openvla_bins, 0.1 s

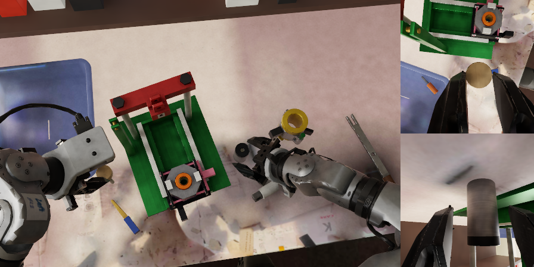R 87 40 889, -56 -17 81, -57 79 -23, 51. L -153 61 684, 44 5 90, 46 85 -27, 24. Camera 899, 0 -27 -96

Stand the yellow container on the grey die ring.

130 128 124 128 128 128 165 128 128 128 128 128 128 0
